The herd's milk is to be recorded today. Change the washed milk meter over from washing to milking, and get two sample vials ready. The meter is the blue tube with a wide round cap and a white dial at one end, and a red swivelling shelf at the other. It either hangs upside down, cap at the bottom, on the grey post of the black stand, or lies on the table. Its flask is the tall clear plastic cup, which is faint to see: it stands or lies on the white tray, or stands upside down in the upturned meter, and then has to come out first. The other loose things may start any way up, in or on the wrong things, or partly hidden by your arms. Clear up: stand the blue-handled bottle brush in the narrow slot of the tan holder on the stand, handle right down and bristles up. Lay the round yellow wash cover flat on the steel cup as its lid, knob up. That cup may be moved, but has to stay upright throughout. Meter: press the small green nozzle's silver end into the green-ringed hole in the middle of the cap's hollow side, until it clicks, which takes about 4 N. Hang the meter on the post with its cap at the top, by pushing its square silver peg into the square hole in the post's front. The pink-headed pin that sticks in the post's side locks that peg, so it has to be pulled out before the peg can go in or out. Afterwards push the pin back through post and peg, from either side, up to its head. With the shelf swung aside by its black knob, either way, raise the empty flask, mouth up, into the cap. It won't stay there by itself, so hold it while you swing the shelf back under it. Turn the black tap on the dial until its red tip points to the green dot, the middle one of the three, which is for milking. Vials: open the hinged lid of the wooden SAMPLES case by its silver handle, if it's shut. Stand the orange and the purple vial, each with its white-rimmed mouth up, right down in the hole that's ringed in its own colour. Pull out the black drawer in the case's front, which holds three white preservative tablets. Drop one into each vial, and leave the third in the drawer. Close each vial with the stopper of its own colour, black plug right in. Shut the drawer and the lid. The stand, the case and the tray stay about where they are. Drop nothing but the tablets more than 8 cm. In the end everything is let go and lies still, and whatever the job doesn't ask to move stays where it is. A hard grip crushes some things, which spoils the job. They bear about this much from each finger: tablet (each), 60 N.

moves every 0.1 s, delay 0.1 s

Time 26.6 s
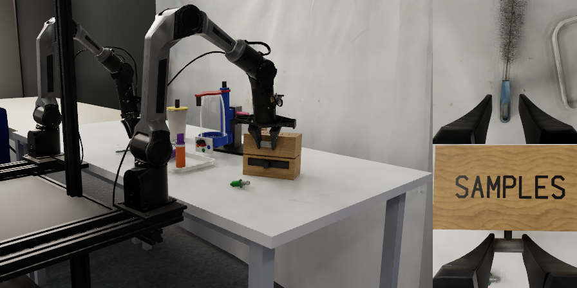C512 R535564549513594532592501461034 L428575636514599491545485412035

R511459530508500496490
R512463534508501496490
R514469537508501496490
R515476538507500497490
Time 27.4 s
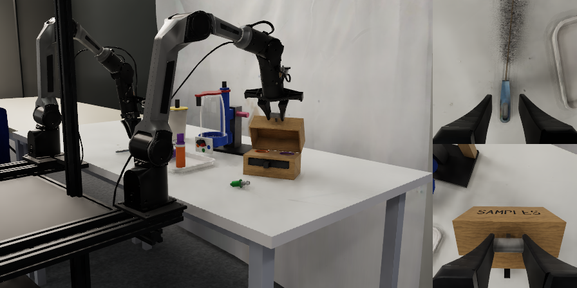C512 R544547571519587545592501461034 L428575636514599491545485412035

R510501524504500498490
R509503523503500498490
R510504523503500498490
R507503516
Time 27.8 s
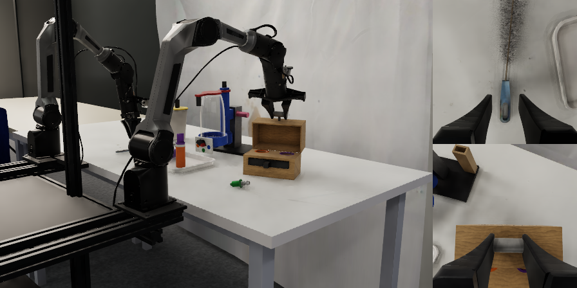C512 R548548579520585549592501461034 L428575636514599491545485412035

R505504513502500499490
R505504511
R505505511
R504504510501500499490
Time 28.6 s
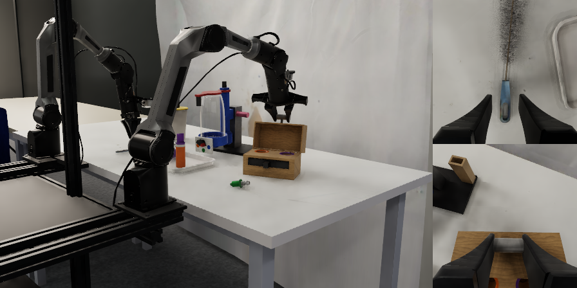C512 R551551586522583552592501460034 L428575636514599491545485412035

R502502505
R501500503
hold
hold
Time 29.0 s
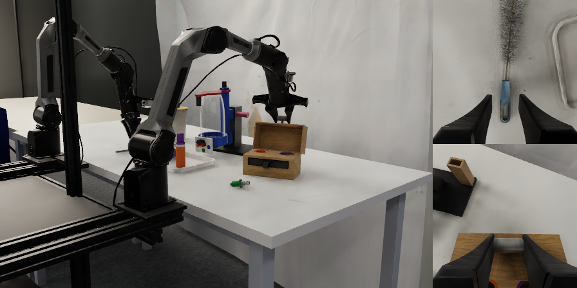C512 R552552587522582552592501460034 L428575636514599491545485412035

hold
R500499501500499500517 L502503500
R500499500500499500517 L503506501499501500500
R498495497500499500514 L504512500498501501500
R497489494 L505516500498501501500
R495481489 L507517501
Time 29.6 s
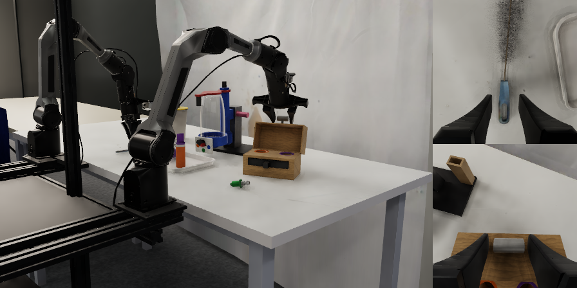C512 R551553588522582552592500461050 L428577635513598488545484412035

R492474484 L507518502
R485471480501501498500 L506518501
R481472476501503496500 L505519500
R474480475501504493500 L503513501
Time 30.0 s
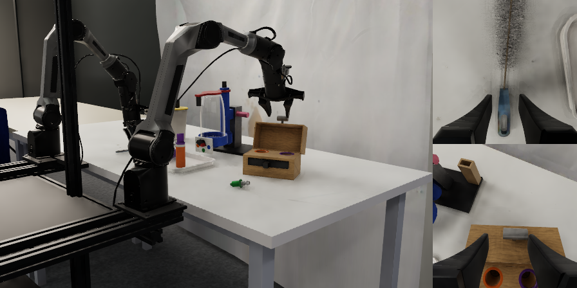C512 R547546584522582553592500462050 L429583634513598487544483412035

R470486476502505491500 L502507502
R475490483502504491500 L502503502
R474494484504503491500 L501502502
R471497483505503489500 L501502502
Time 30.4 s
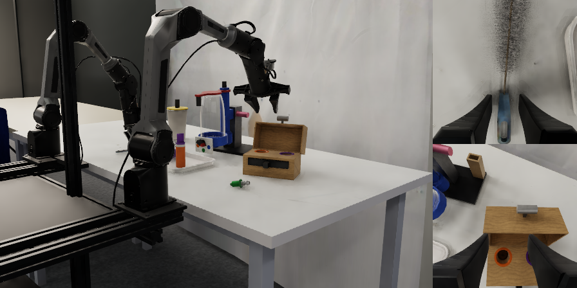C512 R537543577529580552591494458050 L430585634513598487544483412035

R473499484505502490500 L501502501
R472501487507500490500 L501502502
R470503488508498490500 L501502502
R470504489509498490500 L501502502
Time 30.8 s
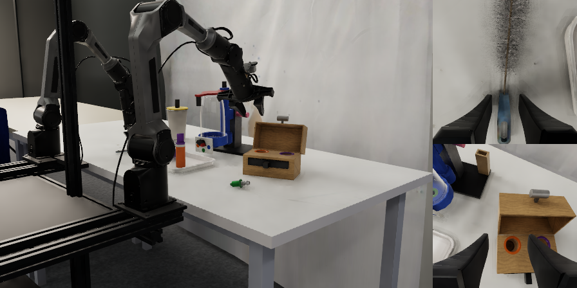C512 R526545572537574556590487458050 L430585634513598487544483412035

R468506492509496491500 L501502502
R467507494510494492500 L501502502
R467508496510493493500 L501501501
R466509497511491495500
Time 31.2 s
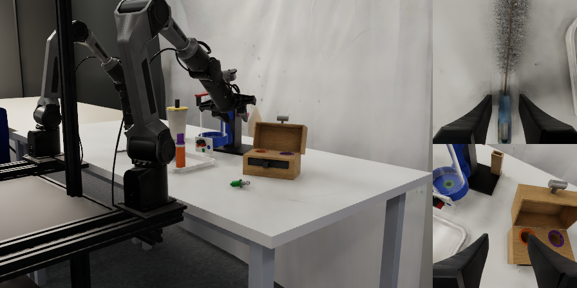C512 R514550569540567563591483461050 L430585634513598488544483412035

R464509499511490497500
R464509499511490499500
R462510500510488501500
R461511501509487501500
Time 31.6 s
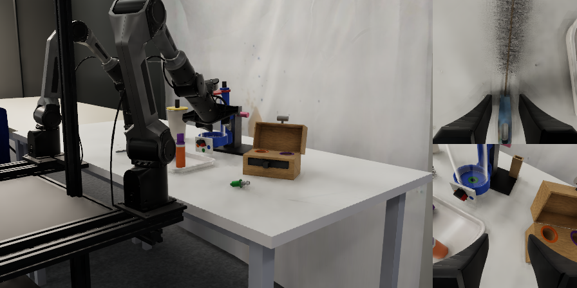C512 R502555568534559573594483470050 L430585635513598488544483412035

R462511501508488502500
R461512500507488504500
R461515499506488506500
R462516499505488507500
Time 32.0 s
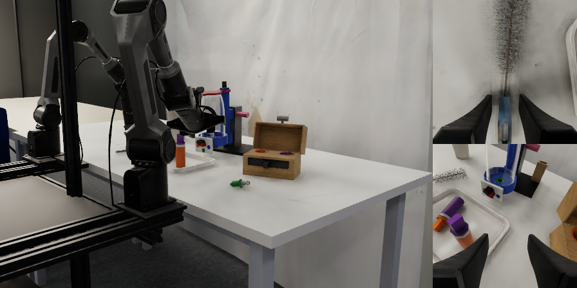C512 R487561568520554582598489483050 L430585634513598488544483412035

R475509500504492505500
R478508501503493504500
R480509502502494505500
R479510501502494505500
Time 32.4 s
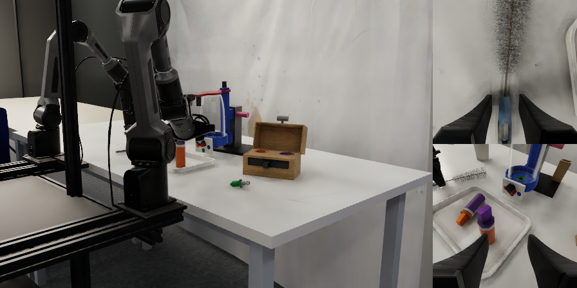C512 R480564568511552585599494491050 L430585634513598488544483412035

R482509501502495505500
R487505500502496503500
R492504503501498502500
R495505505
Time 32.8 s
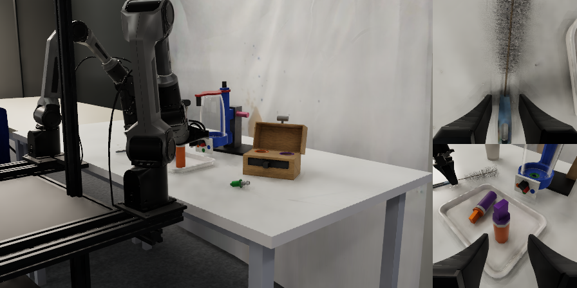C512 R475567569504552586600498496050 L430585634513598488544483412035

R497505506501499501500
R499503508
R499501510
R499500510502500501500
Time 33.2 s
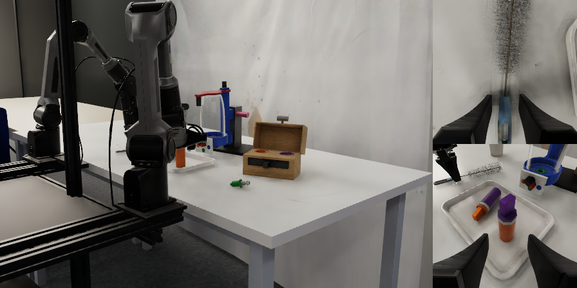C512 R473570570502553585600500498050 L430585634513598488544483412035

R500499508
R501497506
R501497504
R501496503
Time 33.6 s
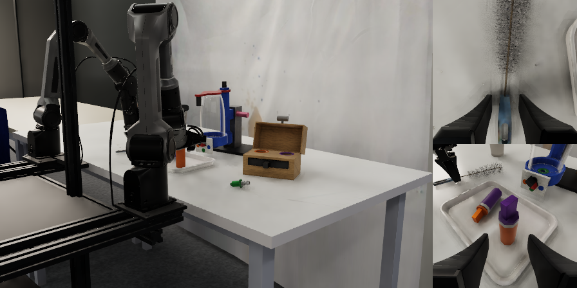C512 R473571571501553585600500498050 L430585634513598488544483412035

R501497503
R501497503
R501496503
R501496503
R501496503
R501496503
R501496503
R501496503
R501497502
R501497501
R501498501
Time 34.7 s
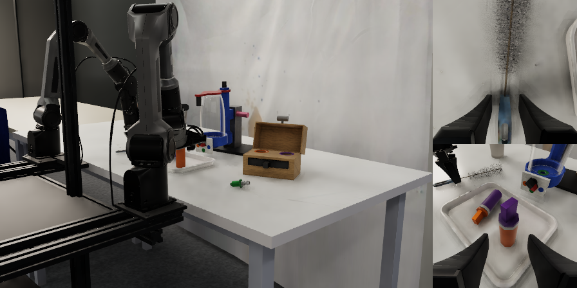C512 R473570572501552585600500498050 L430585634513598488544483412035

L500500500499500500464
L500500500499500500464
L500500500499500500480
L500500501500500500487
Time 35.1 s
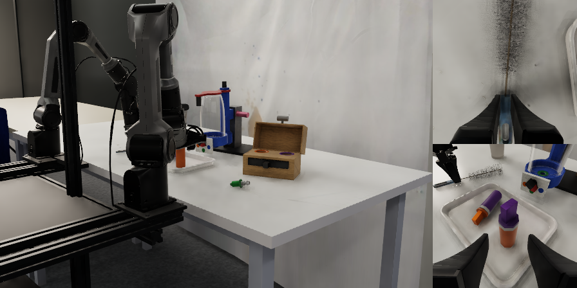C512 R473570572501552586600500498050 L430585634513598488544483412013

L500500501500500500487
L500500501500500500487
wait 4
R500501502 L500495500
R500501505 L500489499500499500490
R501504509 L502484492499493500490
R501507512 L504479486500488500490
R500509514 L506482478500483500490
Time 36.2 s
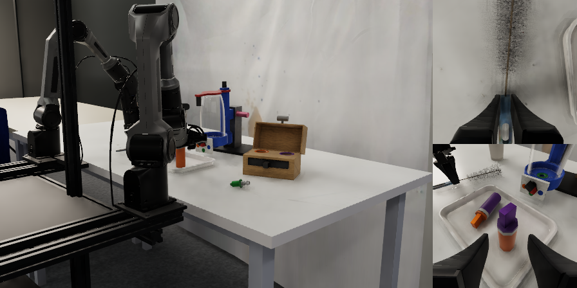C512 R473570574502551586600500498050 L431583633514598488548483414013

R500510515 L505487473500479500490
R500510515 L503495472499478500490
R500509513 L504500476500479500490
R499508510 L505501483501483499490
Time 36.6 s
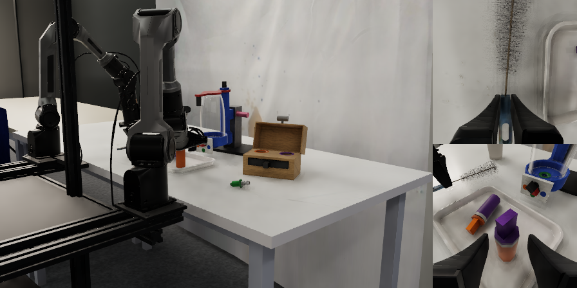C512 R473573579502551586600501497050 L432581624515598489566482427013

R499506506 L505502488502487498490
R500504502 L504503491502490498490
R500504500 L504503493502493498490
R500503500 L504501495502494498490
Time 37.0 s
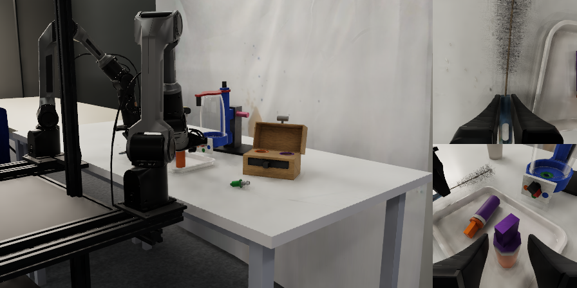C512 R473574581502551586600501497050 L433583619516598492576483438013

R500503500 L503503498501496499490
R500503499 L502505499
R500503499 L501507500
R500503499 L500507500
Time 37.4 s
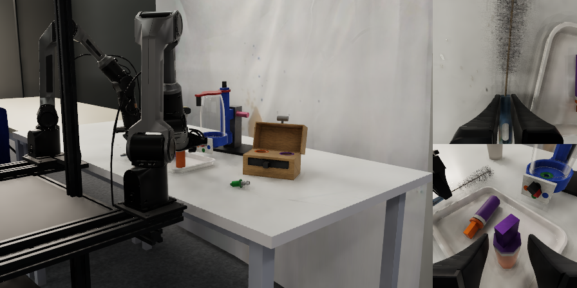C512 R473574582502551586600501497050 L434584618517598494579483441013

R500503499 L500504499
R500503499
R500503499
R500502499
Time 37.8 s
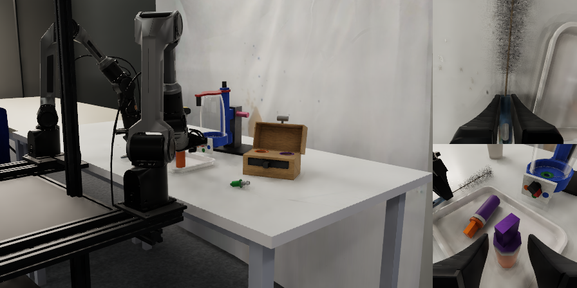C512 R473574581502551586600501498050 L434585618517598494579483441013

hold
hold
hold
hold
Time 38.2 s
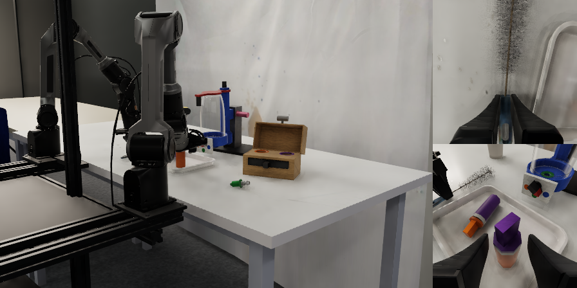C512 R473574581501551586600501498050 L434585618517598494579483441013

hold
R500501500501500500460 L500500500500500500514
R500501500501500500460 L500500500500500500513
R500501499500500500465 L500500500500500500509
R500501498500500500473
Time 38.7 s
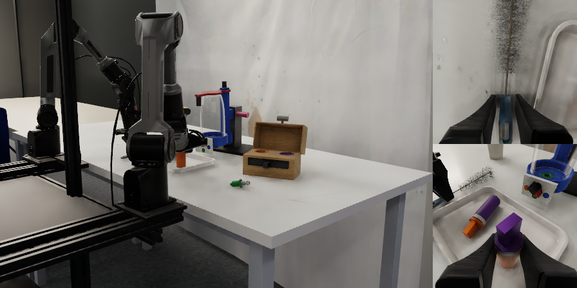C512 R473574582501550586600500498028 L434585618517598494579483441025

R500501498500500500473
R499501499499500500473
R499501499
R500501498
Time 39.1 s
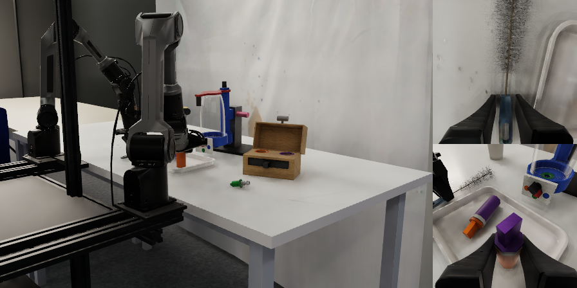C512 R473574582501550586600500498028 L434585618517598494579483441025

R500501498
R500501498
R500501498
hold
R500501498
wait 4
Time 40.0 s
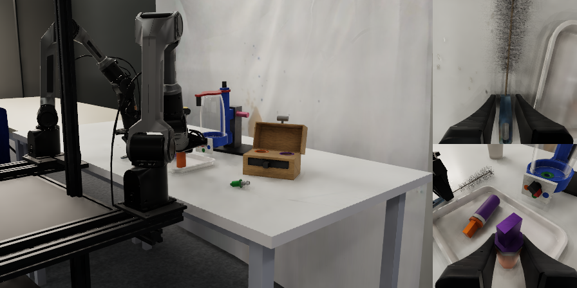C512 R473574582502551586600500498028 L434585618517598494579483441025

R499496500 L499495500
R499490500 L498489501
R500480500 L496479501
R500470502 L495469503501501499500
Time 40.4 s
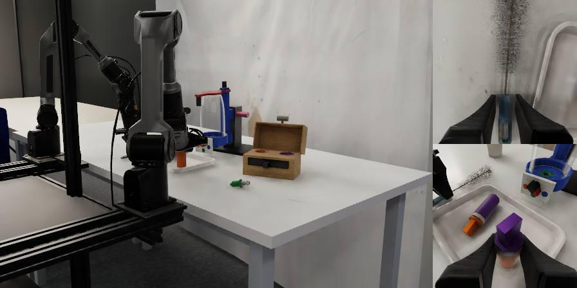C512 R474573581502552585600500497028 L434584618518598494579482441025

R506463504505502501490 L495460509504503497500
R512458507508504502490 L496455515507504494500
R529459504510510502490 L496449521511506491500
R542460500511514502490 L495446525514507488500
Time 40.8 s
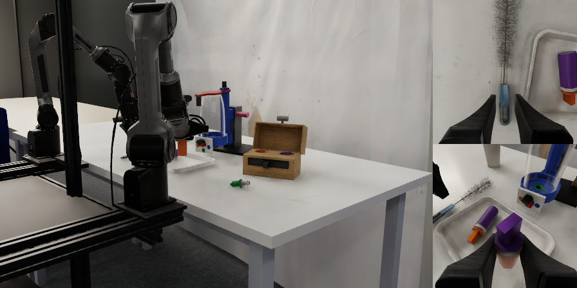C512 R476563580504550587600502494028 L433572620522597497577481439025

R547468494509515500490 L493450524515508489500
R545474490507515500490 L491455522514507491500
R541478488505514499490 L490459519514506492500
R540482486504513499490 L488460518514506493500
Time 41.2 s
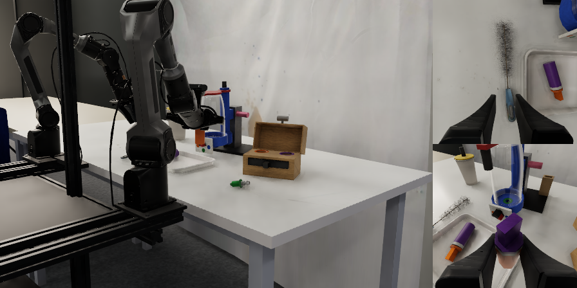C512 R491554577521543588597503475028 L430556627536593510569481430025

R541484484503514499490 L487460517515505493500
R541486483502514498490 L486461516515505494500
R541487484502514498490 L484461515515504494500
R543487486501514498490 L482461514516504494500
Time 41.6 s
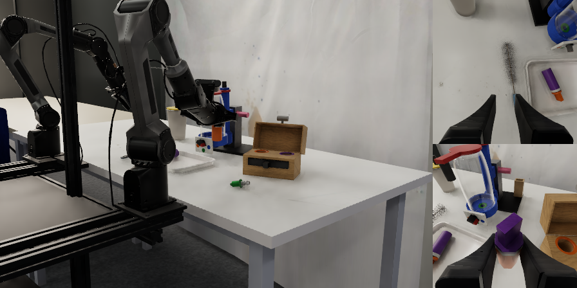C512 R503551571533542584592503462028 L427546631543588520564486424025

R544486488501513498490 L481462513516503495500
R546487495502512497490 L479462511516503495500
R546489501502511497490 L478462510517502496500
R545492505501510498490 L478463509516502496500
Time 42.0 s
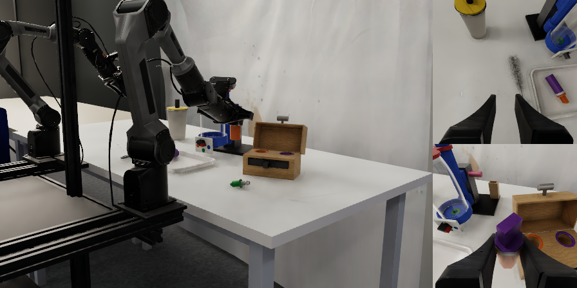C512 R516549567546543578586502449028 L422535635550581532560494420025

R540498508501508498490 L484474507512501498500
R535501510501506498490 L491485505507500499500
R529503510501505498490 L495492502503500500500
R525500510502504497490 L496493502
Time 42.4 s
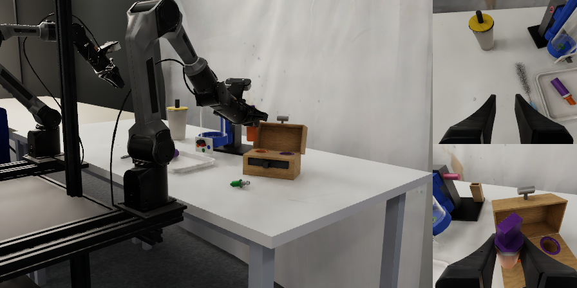C512 R527551569552544573581501442028 L418529636553576539559501419025

R518496508503503497490 L497493502
R513497506503502497490 L497493502
R510499505503501497490 L497493502
R509500505503501497490 L497494502
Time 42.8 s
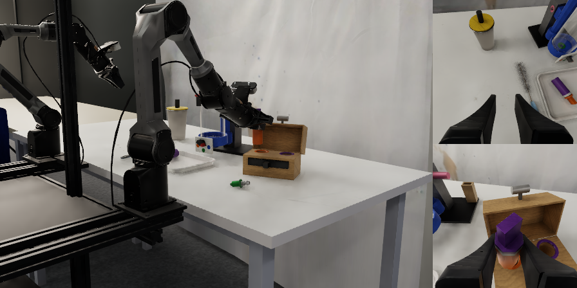C512 R531554570554545571580501439028 L418529637552576539559502419025

R509500505503501497490 L498494501
R509501504503501498490 L498493501
R508501504503500498490 L498494501
R508500504503500498490 L498494501
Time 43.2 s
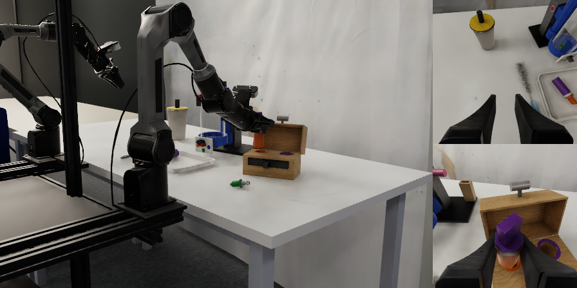C512 R533556571555544571579501439028 L418529637552576539559502419025

R507497503503501498490 L498494501
R505495503502500497490 L498493502
R505494503502500497490 L498493502
R504494503502500498490 L498494501
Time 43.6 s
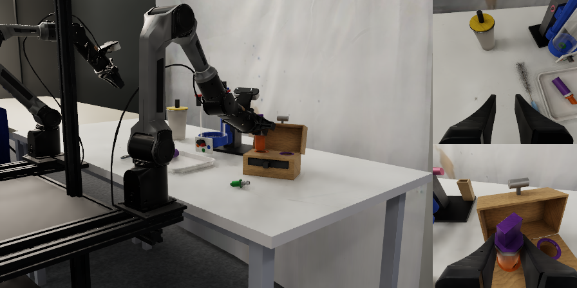C512 R533558571555544571579501439028 L418529637552576540559502419025

R504494503503500498490 L498494501
R504494503503500498490 L498494501
R504494503503500498490 L498494501
R504495503502500498490 L498494501
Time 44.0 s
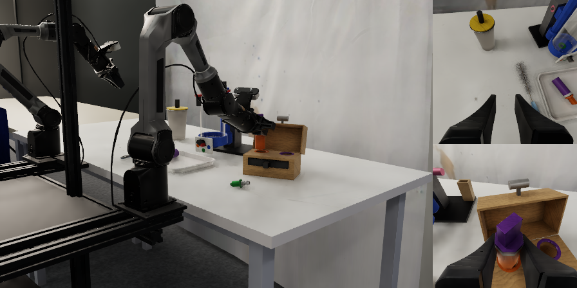C512 R533557571555544571579501439028 L418529637552576540559502419025

R504495503 L497494502
R505495503502500498490 L498494502
R504495503 L498494501
R504495503 L498494501
R505495502502501498490 L498494501
R505496503503500498490 L498494501
R504497503503500498490 L498494501
R505500503503500497490 L497494502
R505502502504500497490 L497494502
R505504502503500497490 L498494501
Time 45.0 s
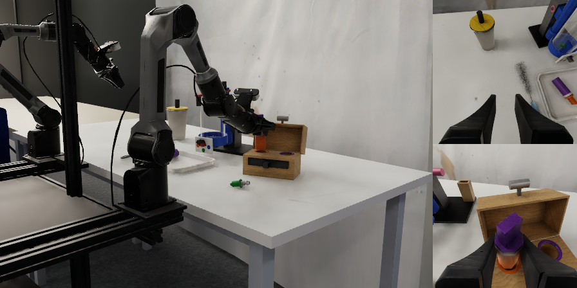C512 R533558571555543572579501439028 L418529637552576540559502419025

R505505501503500497490 L498494501
R505505501502500497490 L498494501
R504506500 L498494501
R504506499 L498494501
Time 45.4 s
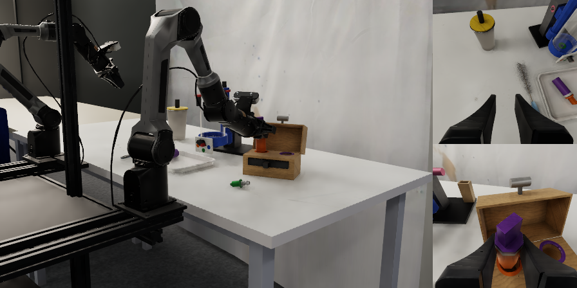C512 R534560572555540573580500440028 L418529637552576540559502419025

R502508499 L498494501
R501511498 L498494501
R500511497 L498494501
R499512495 L498494501
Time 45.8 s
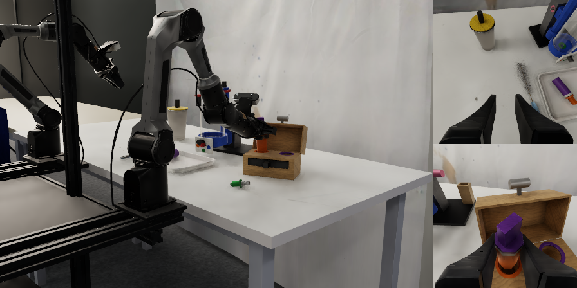C512 R534560572556537574580500439028 L418529637552576540559502419025

R499513496497501502490 L498494501
R500515496496500503490 L498494501
R500515497496500503490 L498494501
R499514497496500503490 L498494501
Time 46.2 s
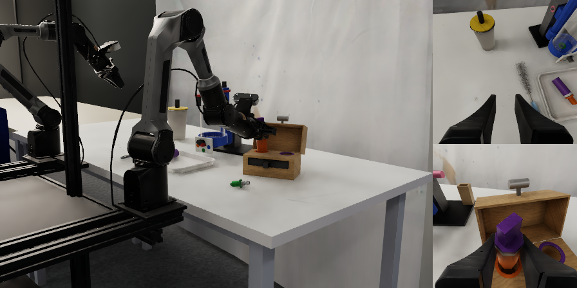C512 R534560572556537574579501439028 L418529637552576540559502419025

R500514496496501503490 L498495501
R500514496496501503490 L498495501
R500514496496500503490 L498495501
R499514497496500503490 L498495501
R500514496496501503490 L499495501
R500514496496500503490 L499495501
R500514497496500503490 L499495501
R500514496496501503490 L498496501
R500514496496500502490 L499496501
R500514497496500503490 L499496501
R500514497496500503490 L499496500
R500514496496500503490 L499497500
R500514496496500502490 L498497500
R500514497496500502490 L498497501
R500514497496500502490 L498498501
